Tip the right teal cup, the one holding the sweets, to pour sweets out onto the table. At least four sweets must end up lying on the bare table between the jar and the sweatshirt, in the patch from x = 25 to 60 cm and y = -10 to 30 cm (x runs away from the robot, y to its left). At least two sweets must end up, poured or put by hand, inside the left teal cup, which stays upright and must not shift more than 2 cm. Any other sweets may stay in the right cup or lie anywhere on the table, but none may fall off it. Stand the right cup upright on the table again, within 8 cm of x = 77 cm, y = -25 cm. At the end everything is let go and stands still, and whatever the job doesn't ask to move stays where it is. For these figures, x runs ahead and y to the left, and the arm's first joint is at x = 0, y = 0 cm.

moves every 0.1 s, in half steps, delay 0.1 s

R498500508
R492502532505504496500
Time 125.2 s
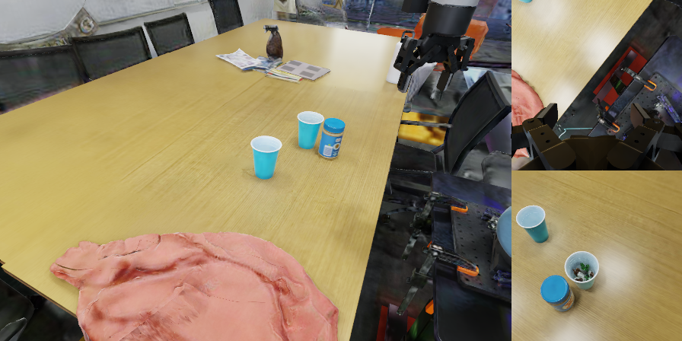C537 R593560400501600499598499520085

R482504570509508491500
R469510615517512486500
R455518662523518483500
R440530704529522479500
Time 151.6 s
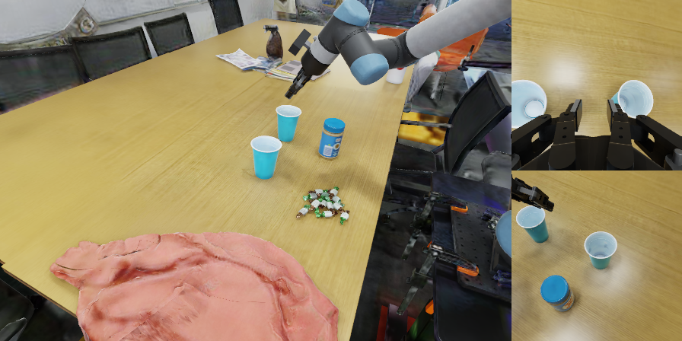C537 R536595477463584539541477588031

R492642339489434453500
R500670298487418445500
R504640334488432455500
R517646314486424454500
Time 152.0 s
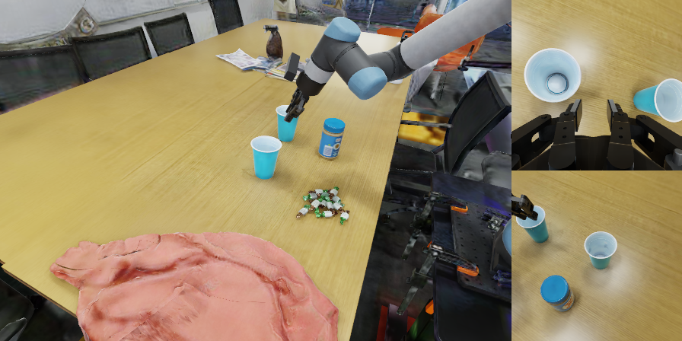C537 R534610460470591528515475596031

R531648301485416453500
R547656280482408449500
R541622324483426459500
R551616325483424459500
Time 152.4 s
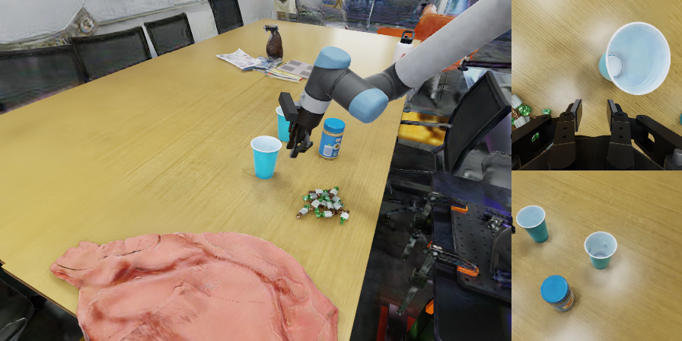C537 R537627436481597514478482596031

R556602337483430464500
R559590350484434466500
R551572380487446475500
R538550418490464481500
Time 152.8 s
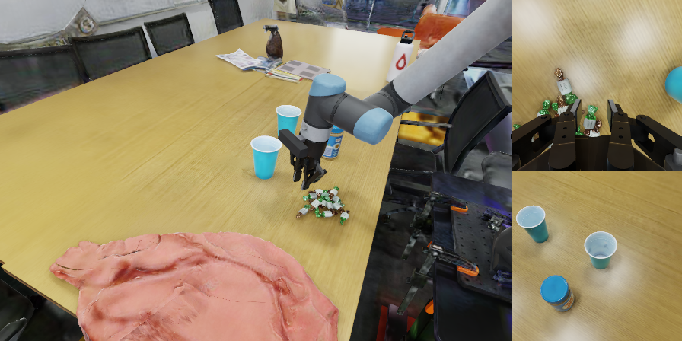C537 R543639417494600504448493585031

R524532452494478490500
R514518474497488494500
R508512489497494496500
R506508494
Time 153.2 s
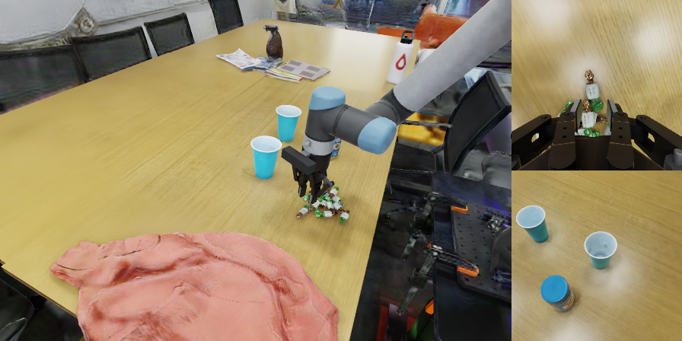C537 R546643409499600501438499579031

R504506497
R503506499
R501504498
hold
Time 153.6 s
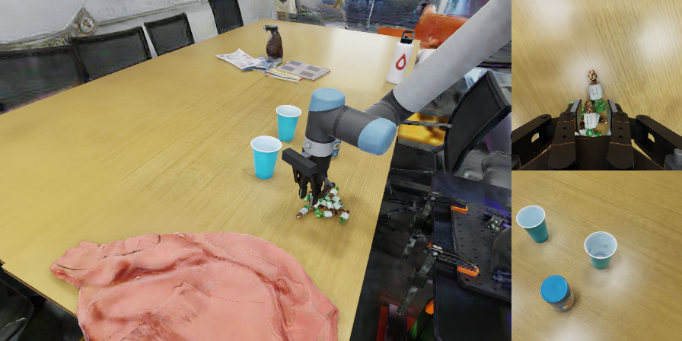C537 R547644408500600500437500578031

hold
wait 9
R494506499502496501500
R491514495500492500500
R489522492500488500500
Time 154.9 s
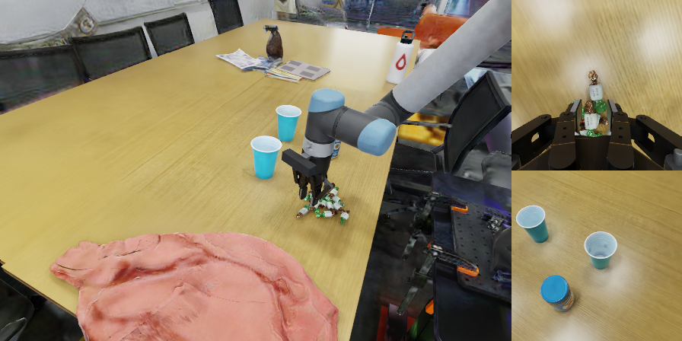C537 R547644408500600500437500578031

R487530491500486500500
R488534489500486500500
R490538490500488500500
R493538492500492500500
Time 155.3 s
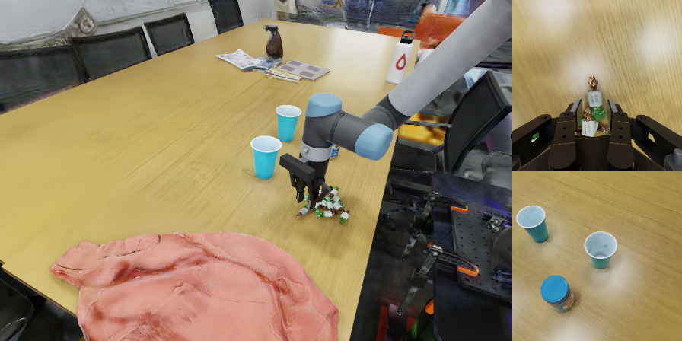C537 R545647407500600500433500574031

R496538495
R497530496
R499526497
R501524498
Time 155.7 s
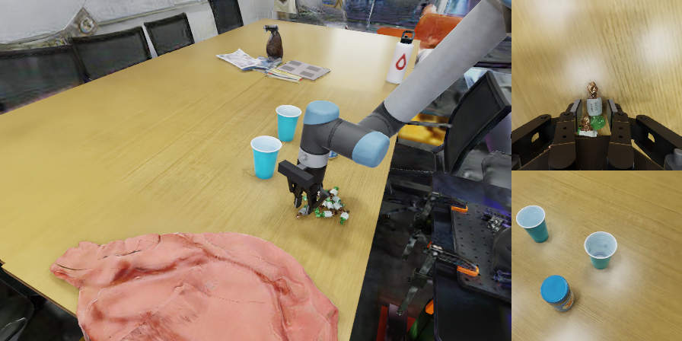C537 R544651407500600500431500573031

R501520498500498500469
R501516498500498500469
R501512498498498499469
R502508496
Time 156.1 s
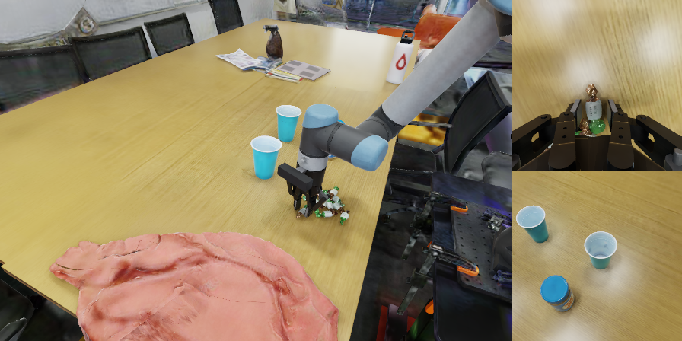C537 R544653407499600501431499572025

R504506497498500499481
R504504497498500499482
R504496497498500499482
R504488497498500499482
R504476497
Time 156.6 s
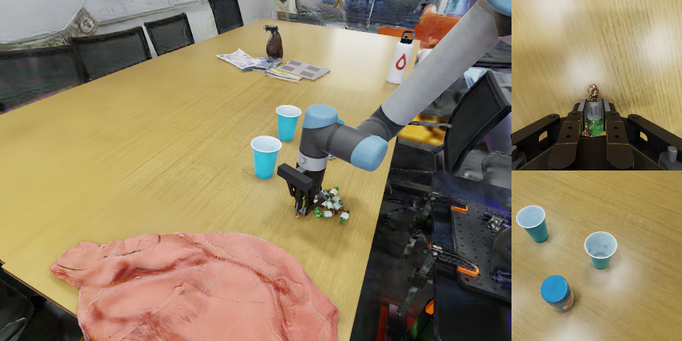C537 R544653407499600500431499572017

R504466497
R501464498
R500466500
R500472500
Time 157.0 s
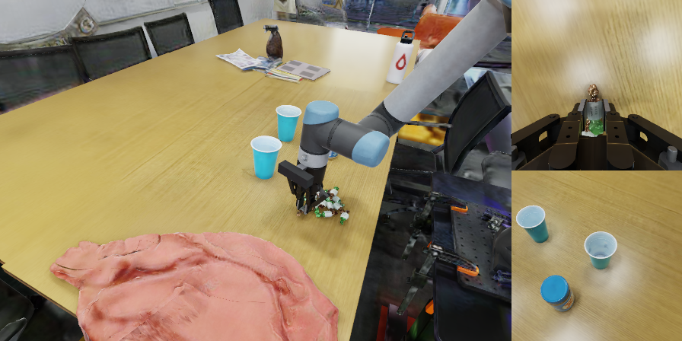C537 R544650406500600500431500572017

R500476500
R500482500
R499488502
R499492502
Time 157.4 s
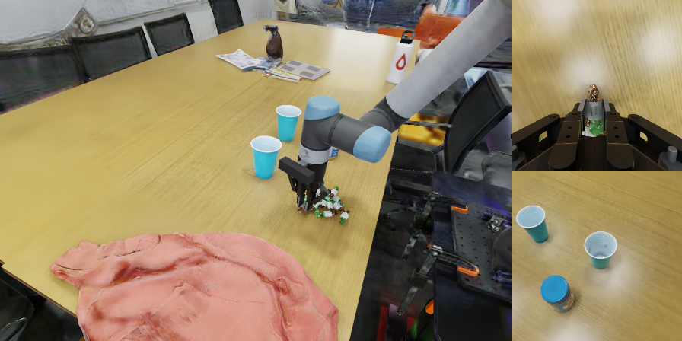C537 R544648406500600500431500572017

R499494502
R499496502
hold
hold
